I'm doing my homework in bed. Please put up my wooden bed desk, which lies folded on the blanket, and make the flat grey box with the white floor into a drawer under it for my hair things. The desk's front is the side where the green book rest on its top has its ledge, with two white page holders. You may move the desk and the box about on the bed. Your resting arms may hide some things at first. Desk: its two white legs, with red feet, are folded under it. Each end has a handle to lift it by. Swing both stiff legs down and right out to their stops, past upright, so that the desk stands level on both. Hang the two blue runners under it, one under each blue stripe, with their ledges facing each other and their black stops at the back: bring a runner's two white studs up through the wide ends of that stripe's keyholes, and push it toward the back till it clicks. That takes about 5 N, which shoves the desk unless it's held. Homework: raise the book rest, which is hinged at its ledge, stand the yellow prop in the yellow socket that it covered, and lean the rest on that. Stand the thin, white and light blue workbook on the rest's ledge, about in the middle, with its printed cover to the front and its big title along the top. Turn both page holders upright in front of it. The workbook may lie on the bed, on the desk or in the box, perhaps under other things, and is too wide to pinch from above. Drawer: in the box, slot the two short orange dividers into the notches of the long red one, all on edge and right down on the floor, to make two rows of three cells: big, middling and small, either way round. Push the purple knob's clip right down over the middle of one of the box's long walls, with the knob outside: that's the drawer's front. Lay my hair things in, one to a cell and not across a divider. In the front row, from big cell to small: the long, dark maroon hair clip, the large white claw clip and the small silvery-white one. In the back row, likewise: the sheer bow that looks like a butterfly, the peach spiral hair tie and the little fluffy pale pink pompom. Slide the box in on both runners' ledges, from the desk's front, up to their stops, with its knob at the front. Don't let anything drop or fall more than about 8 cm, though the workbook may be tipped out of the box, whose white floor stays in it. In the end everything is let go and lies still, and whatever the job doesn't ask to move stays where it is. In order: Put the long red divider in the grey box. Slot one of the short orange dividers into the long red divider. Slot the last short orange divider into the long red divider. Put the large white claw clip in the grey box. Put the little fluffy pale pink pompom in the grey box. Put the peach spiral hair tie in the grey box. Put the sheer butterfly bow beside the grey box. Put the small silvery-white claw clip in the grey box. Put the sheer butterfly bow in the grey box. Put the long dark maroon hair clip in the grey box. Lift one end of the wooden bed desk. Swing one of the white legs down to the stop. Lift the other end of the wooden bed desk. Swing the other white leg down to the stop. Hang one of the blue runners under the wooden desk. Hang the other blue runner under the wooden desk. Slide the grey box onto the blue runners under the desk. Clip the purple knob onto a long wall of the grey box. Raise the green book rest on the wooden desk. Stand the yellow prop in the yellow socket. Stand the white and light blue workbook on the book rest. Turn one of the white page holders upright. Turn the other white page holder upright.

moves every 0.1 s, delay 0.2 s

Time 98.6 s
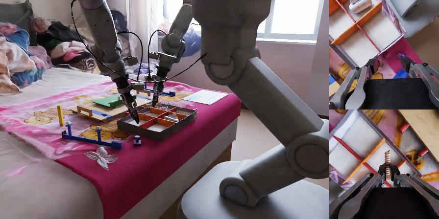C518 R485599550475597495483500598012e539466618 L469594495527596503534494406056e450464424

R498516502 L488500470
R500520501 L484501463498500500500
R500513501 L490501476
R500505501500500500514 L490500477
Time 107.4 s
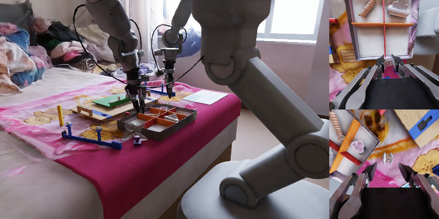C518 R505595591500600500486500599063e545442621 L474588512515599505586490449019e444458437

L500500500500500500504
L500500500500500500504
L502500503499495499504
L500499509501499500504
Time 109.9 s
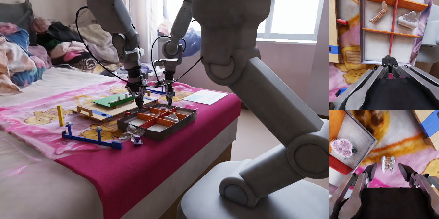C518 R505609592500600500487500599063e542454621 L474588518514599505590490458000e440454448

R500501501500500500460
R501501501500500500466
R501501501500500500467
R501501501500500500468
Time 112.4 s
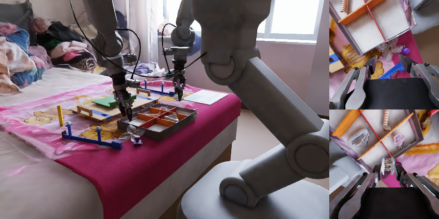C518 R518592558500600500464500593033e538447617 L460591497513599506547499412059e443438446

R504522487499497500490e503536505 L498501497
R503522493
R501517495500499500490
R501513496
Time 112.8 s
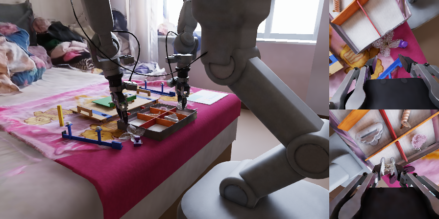C518 R520599551500600500459500591033e535458616 L458591494512599506542500409059e444437445

R500511497e502514501
R499509500e504512503
R500507499
R499506499
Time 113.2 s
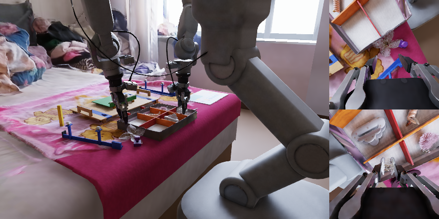C518 R521605551500600500458500591033e535464615 L458591494512599506542500409059e444437445

R499507499
R499507500
R499505500
R499502499499499500514
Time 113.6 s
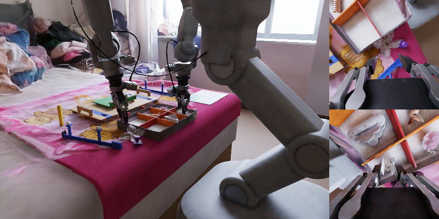C518 R521607551500600500458500591033e535466615 L459591494512599506542500409059e444437445

R499500499499499500514
R500500500500500500512
hold
hold
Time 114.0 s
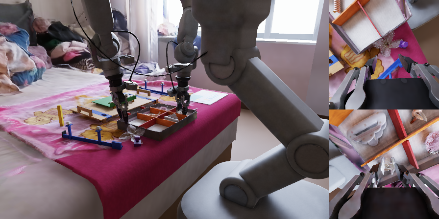C518 R521608550500600499458501591045e535466615 L459591494512599506542500409059e443438445

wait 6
R500484500 L498508500502504494495
R500469500 L496515500504507488495
R498463500 L488520495504508487500
R499465500 L488520495503508488500
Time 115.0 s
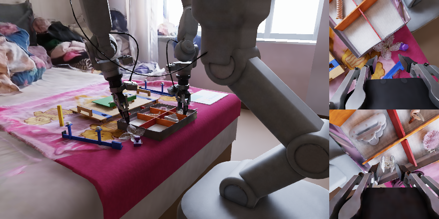C518 R521602551500600500458501591045e536463616 L460594495523597509537500407056e442440447

R499477500 L489515495501504494500
R499491500 L494516498501502497500
L501518499501503495500
L501519498501503496500
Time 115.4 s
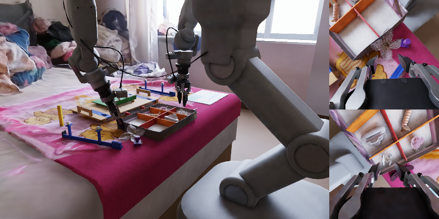C518 R520593550500600499458501591045e537455618 L458600495535593511530500405055e440447451

L498512499
L500509498
L502508501
L503508500
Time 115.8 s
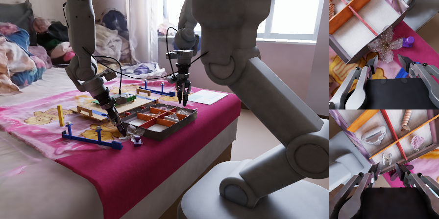C518 R521593550500600499458501591045e538455618 L458605495539591512527500404055e439453455

L502508499
L501508499e500509498
L501508499e500509498
L501507499
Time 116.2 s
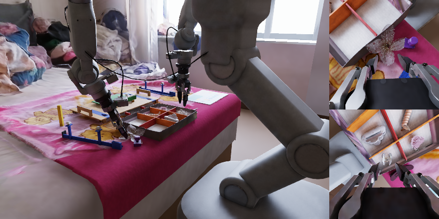C518 R521593551500600499458501591045e538455618 L460608496539591511527501404055e439455456

L500504498499500500494
L499502499500500500494
L498501499500500500487
L499501498499500500487
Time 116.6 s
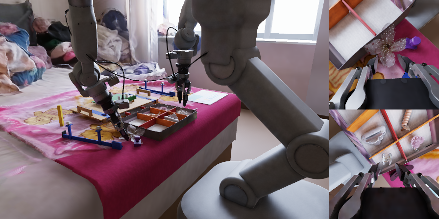C518 R521593550500600499458501591045e538455618 L460610496539591511527500404050e439457456

L499500498499500500487
L499500498500500500487
L499501498500500500487
L499501498500500500487
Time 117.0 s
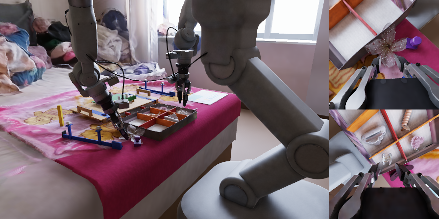C518 R521593550500600499458501591045e538455618 L460610496539591511527500404033e439457456

L499501499500500500487
L499501499500500500487
L499500499500500500487
L499500499500500501487
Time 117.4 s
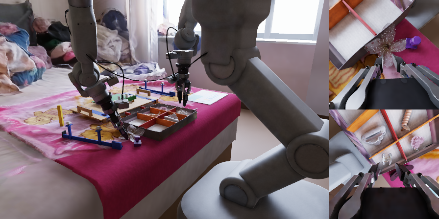C518 R521593550500600499458501591045e538455618 L460610496540591511527500404025e439457456

L499501499500500501494
L500500499500500500494
L499500499500500500494
L499501499500500500504
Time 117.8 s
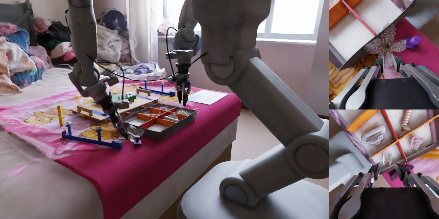C518 R521593550500600499458501591045e538455618 L460610495539591511527500404024e439457456

L500501500
L500500500
L490497501
L481494502500499500500
L483484504497491501500
L491475506495484502500
L500470506495483501500
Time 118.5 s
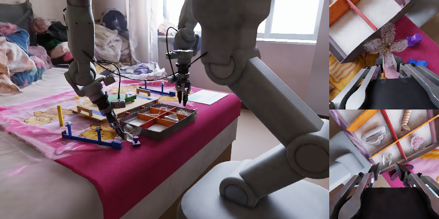C518 R521593550500600499458501591045e538455618 L454608495537592511533498406024e439455454

L504470506496483500500e508481472
L506475509496483500500e508486475
L509480513496482500500
L513486517496483500500
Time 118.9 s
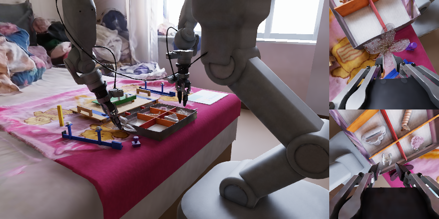C518 R521593550500600499458501591045e538455618 L453598496532594513557491418024e441448446

L516492518496483500500
L517495519496483501500
L517495519495483501500
L518494519495483500500
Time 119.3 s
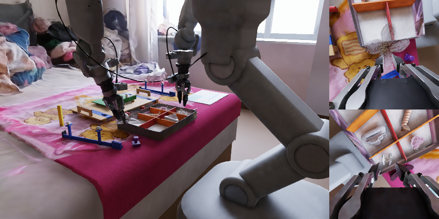C518 R521593550500600499458501591045e538455618 L457595502526596513578487438024e442446443

L518495519496484500500e500508497
L517496519496484500500e499509499
L517496518496483500500
L514498517496483501500
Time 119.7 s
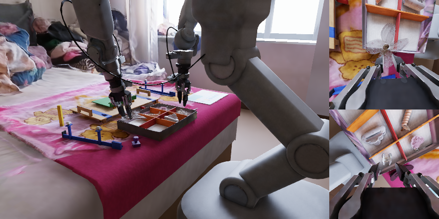C518 R521593551500600499458501591045e538455618 L462594508521597511592484463024e442448443

L512499516496484500500
L509499511498491500500e495495519
L506500511498492500500e495491523
L504500508497490501500
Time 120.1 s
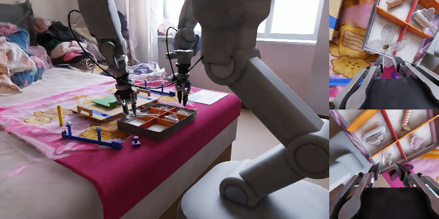C518 R521593551500600499458501591045e538455618 L466594513517598509598484486024e441451445

L504500509497490501500
L507501509497490500500e496496521
L506501511498490500500e496492527
L503500509497490501500
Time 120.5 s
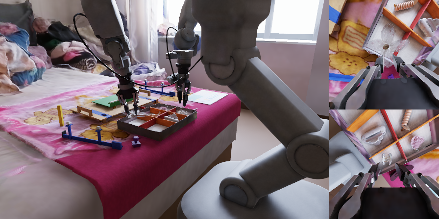C518 R521593551500600499458501591045e538455618 L467595515515599506599485503024e440450451

L503500507498493501500
L504499506e499494513
L504499504e500493511
L502498502
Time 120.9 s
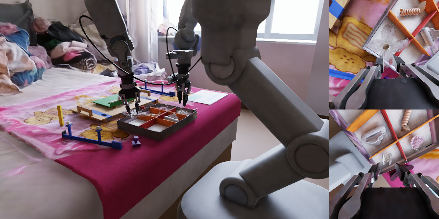C518 R521593551500600499458501591045e538455618 L467595517513599505598486514024e439449458

L502498503
L503498504
L502499503
L501499502
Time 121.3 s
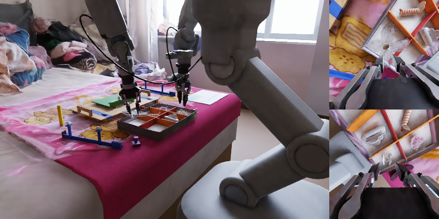C518 R521593551500600499458501591046e538455618 L467595517513599505598486513024e439448459

hold
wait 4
L502509500
L504515501
L503517499
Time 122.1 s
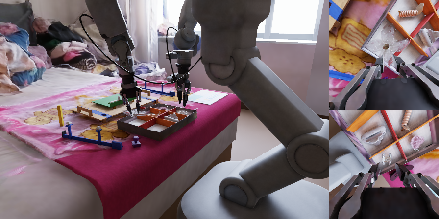C518 R521593551500600499458501591046e538455618 L468595518514599506598486513024e439448461

L501514500e499502519
L499511500e499499520
L498509497
L497508498
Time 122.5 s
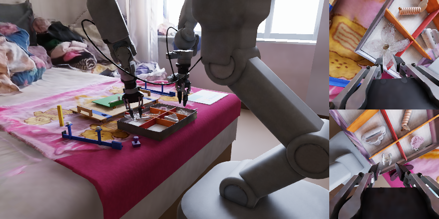C518 R521593551500600499458501591046e538455618 L470601518514599505598485513024e438451466

L499509498
L499509499e500502510
L499508500e500501511
L498505498
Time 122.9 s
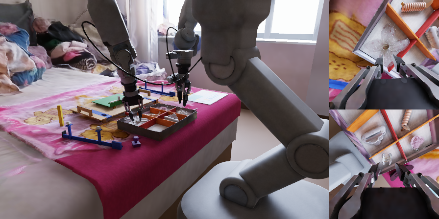C518 R521593551500600499458501591046e538455618 L470604518514599506598486513024e438452469

L498502498
hold
hold
hold
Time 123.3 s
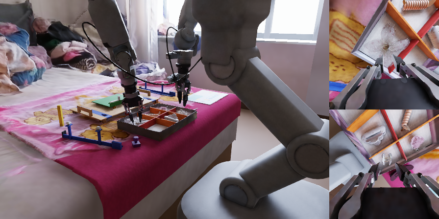C518 R521593551500600499458501591046e538455618 L469605518514599505598486513024e438452471

hold
L499501499500500500526
L500501499500500500526
L500501499500500500519
L500500500500500500505
hold
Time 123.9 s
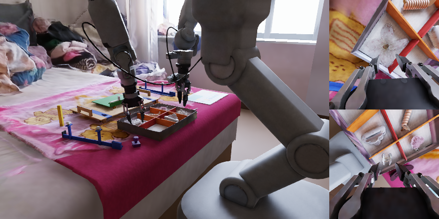C518 R521593551500600499458501591046e538455618 L469605518514599505598486513048e438451470

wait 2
L500481500
L500463500
L499453503
L500452502
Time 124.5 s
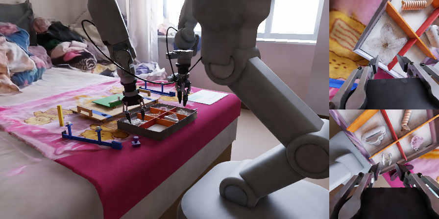C518 R521593551500600499458501591046e538455618 L469598518514599505598486513049e439447468

L501471502
L501490502e502489501
L502499499e501495505
hold
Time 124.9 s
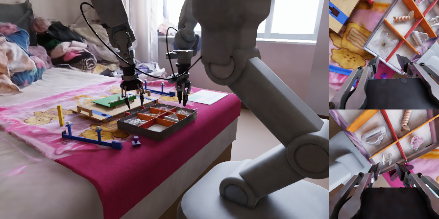C518 R521593551500600499458501591046e538455618 L469587518513599505598486514049e440438462

L502499500
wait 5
R500501501500502501500e502501502
R501502503498507502500e511503508
R505504507495515504500e524506517
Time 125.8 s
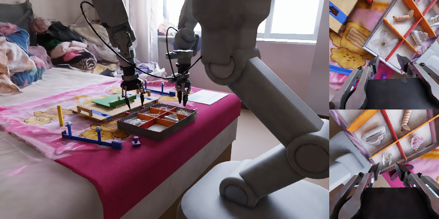C518 R520593551499600500459500591046e540455619 L469586518514599505598486513049e441437463

R507505513494522506500e536508524
R511505517493526507500e545510526
R513504520493529508500e552510525
R516503523494531507500e555510522
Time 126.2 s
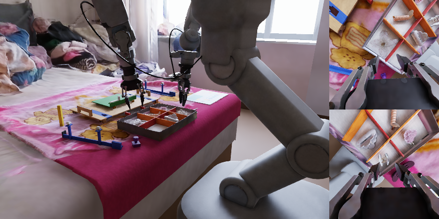C518 R521594556488599493487506599046e552458626 L469586518514599505598486513049e441437463

R518501524495531507500e556510518
R519499525496529506500e554508514
R520498522497525505500e547505509
R516498518498520504500e536503505
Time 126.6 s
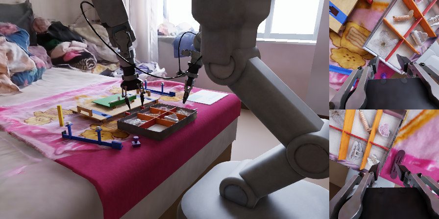C518 R526594567474596494530514594046e572461634 L469586518514599505598486513049e441437463

R512499510498512502500e522502502
R506500503499505500500e509501501
R502500501
hold
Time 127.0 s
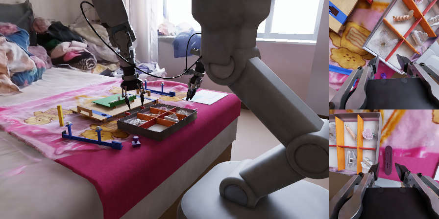C518 R530594572469595497547518587046e584462636 L469586518514599505598486513049e441437463

hold
hold
R499513500
R497523500
R497524501
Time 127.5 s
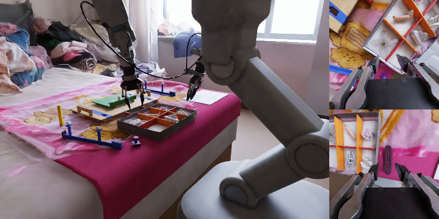C518 R530595571470595497547518586046e583464636 L469586518514599505598486513049e441437463

R497519501501500501500e475508496
R498511501e475500496
R501510502
R499510502
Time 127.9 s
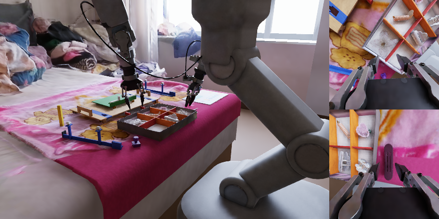C518 R529603571469595497547518586046e577468635 L469586518514599505598486513049e441437463

R499510501
R498508500e481500496
R498508501e478498495
R499508502
